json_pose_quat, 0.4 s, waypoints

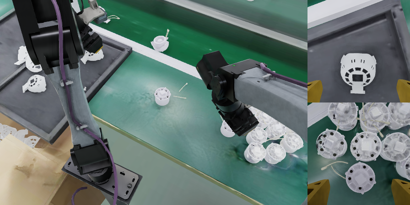R 282 -47 92, 39 -28 -88, -60 -80 -1, 66. L 354 480 92, 34 -12 -93, -38 -92 -2, 79. Camera -133 8 698, 49 24 -84, 43 -90 0
{"right": {"position": [0.282, -0.047, 0.092], "rotation": [0.072, 0.920, -0.306, 0.235], "gripper": 0.066}, "left": {"position": [0.354, 0.480, 0.092], "rotation": [0.025, 0.964, -0.195, 0.182], "gripper": 0.079}}

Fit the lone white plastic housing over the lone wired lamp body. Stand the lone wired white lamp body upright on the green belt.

{"right": {"position": [0.284, -0.047, 0.093], "rotation": [0.092, 0.909, -0.320, 0.249], "gripper": 0.065}, "left": {"position": [0.360, 0.485, 0.087], "rotation": [0.036, 0.959, -0.208, 0.189], "gripper": 0.078}}
